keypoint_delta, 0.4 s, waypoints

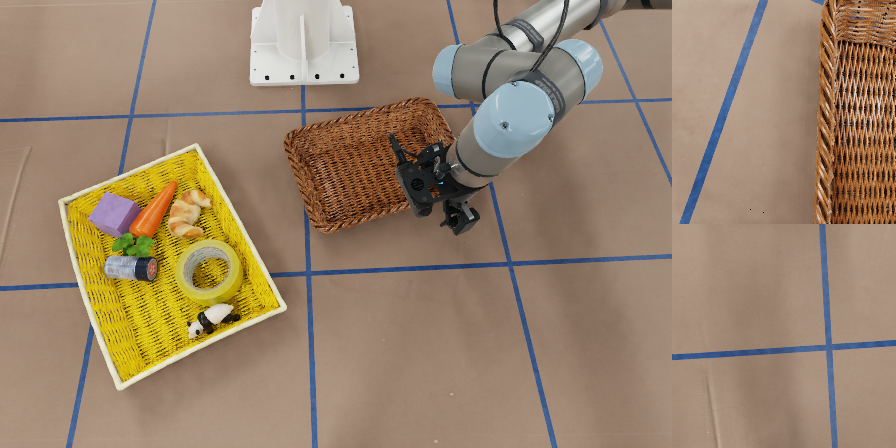R -784 590 279, 4 100 3, -100 4 -1, 87. L 193 684 368, -6 98 18, -39 -18 90, 88. Camera 803, 2 90 43, 100 -3 0

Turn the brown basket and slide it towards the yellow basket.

R500500500504500500495500500 L455502518506496507492501503
